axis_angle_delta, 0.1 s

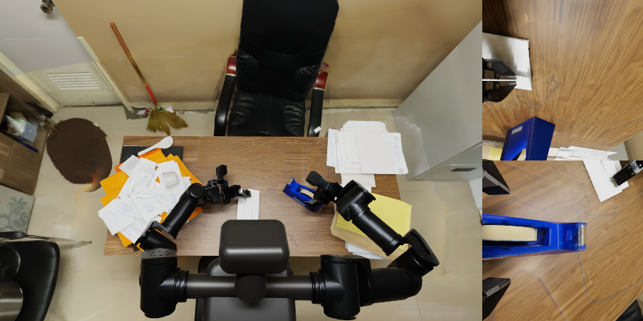R 366 -296 92, 23 35 -91, 84 -54 0, 100. L 374 -10 34, 13 -72 -68, 12 -67 73, 2. Camera 40 23 1342, 36 0 -93, 1 -100 0

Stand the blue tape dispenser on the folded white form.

right position: 1.0 1.4 -1.4; rotation: 0.93 -0.37 0.03 0.5
left position: 0.0 0.0 0.0; rotation: 0.79 -0.31 0.52 0.1; gripper: 0.3
